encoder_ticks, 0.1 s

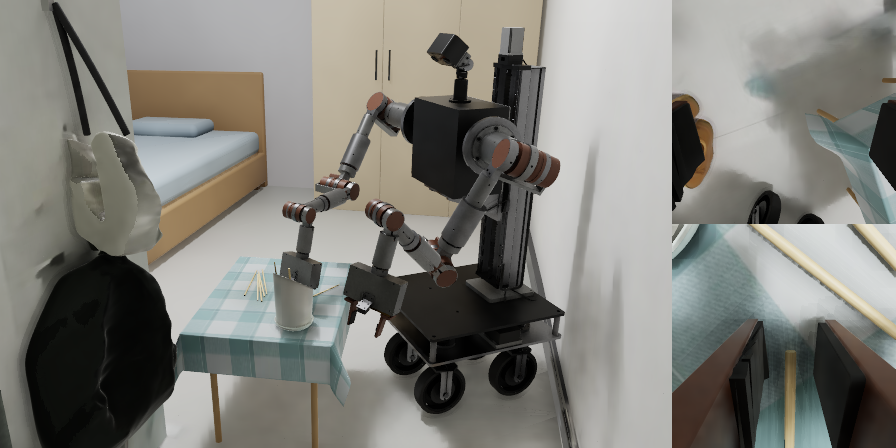R joints -52 104 72 -52 0 77 9, 512 -15 18, 21 10 -97, 43 -91 0, 21. L joints -112 -104 78 -118 19 122 -30, 460 444 160, 24 0 -97, 60 -78 15, 72. Camera 988 1678 923, -32 -88 -34, -94 34 0
1457,3228,2873,1462,2046,2929,2153,21,768,867,2935,706,2267,3432,1708,72

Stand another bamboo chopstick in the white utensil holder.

1456,3227,2872,1463,2046,2924,2153,21,768,867,2935,706,2267,3432,1708,72
